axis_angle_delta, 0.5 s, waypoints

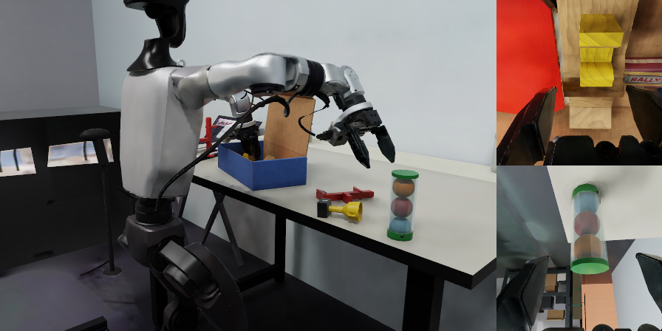R 213 -443 139, -1 -56 -83, 100 -3 1, 73. L 323 65 48, 22 -9 -97, 30 95 -2, 58. Camera -491 -902 317, 62 75 -23, 77 -64 0

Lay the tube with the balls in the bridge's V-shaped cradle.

right position: -0.4 -2.1 0.5; rotation: -0.94 0.28 0.19 6.0; gripper: 7.4
left position: 0.0 0.0 0.0; rotation: -0.31 0.54 -0.78 0.1; gripper: 5.9
